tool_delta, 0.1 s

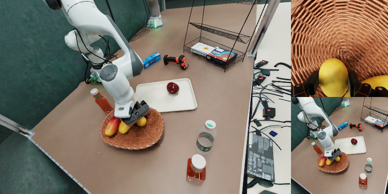R -156 592 373, 8 100 5, -82 9 -57, 53. Camera 635, -16 73 67, 98 21 0

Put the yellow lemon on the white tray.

R501494476501499499459
